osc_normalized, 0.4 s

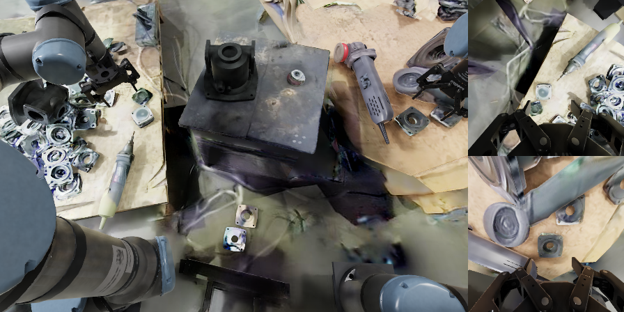R 485 -514 291, -11 15 -98, -77 -64 -1, 88. L 505 365 283, 0 0 -100, -64 77 0, 88. Camera 72 -1 871, 40 4 -92, 4 -100 -2

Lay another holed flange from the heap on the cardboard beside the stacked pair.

[-0.139, 0.400, 0.107, -0.040, -0.009, 0.138, -1.00, 0.000, 0.000, 0.000, 0.000, 0.000, 0.000, -1.00]
